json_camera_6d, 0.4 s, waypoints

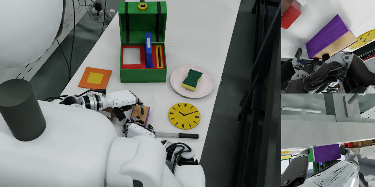R -15 121 1094, -11 -43 89, -99 -4 -14, 83, tips 10 81 189, 10 185 201, -6 116 148, -24 121 145, -43 126 152. L -11 87 1074, 62 73 29, 73 -67 11, 37, tips 36 100 188, 39 167 197, 43 120 148, 60 122 142, 74 130 132. Camera 938, 0 -63 -77
{"right": {"position": [-0.015, 0.121, 1.094], "rotation": [-0.096, 0.900, 0.424, -0.990, -0.040, -0.139], "gripper": 0.083, "thumb": [0.010, 0.081, 0.189], "index": [0.010, 0.185, 0.201], "middle": [-0.006, 0.116, 0.148], "ring": [-0.024, 0.121, 0.145], "little": [-0.043, 0.126, 0.152]}, "left": {"position": [-0.011, 0.087, 1.074], "rotation": [-0.274, -0.144, 0.951, 0.733, -0.672, 0.110], "gripper": 0.037, "thumb": [0.036, 0.100, 0.188], "index": [0.039, 0.167, 0.197], "middle": [0.043, 0.120, 0.148], "ring": [0.060, 0.122, 0.142], "little": [0.074, 0.130, 0.132]}}

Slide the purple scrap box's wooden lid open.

{"right": {"position": [-0.017, 0.120, 1.095], "rotation": [-0.096, 0.903, 0.419, -0.989, -0.037, -0.146], "gripper": 0.081, "thumb": [0.010, 0.081, 0.189], "index": [0.010, 0.185, 0.201], "middle": [-0.006, 0.116, 0.148], "ring": [-0.024, 0.121, 0.145], "little": [-0.043, 0.126, 0.152]}, "left": {"position": [-0.013, 0.095, 1.078], "rotation": [-0.290, -0.143, 0.946, 0.735, -0.667, 0.124], "gripper": 0.036, "thumb": [0.036, 0.099, 0.188], "index": [0.039, 0.168, 0.197], "middle": [0.043, 0.120, 0.148], "ring": [0.060, 0.122, 0.142], "little": [0.074, 0.130, 0.132]}}
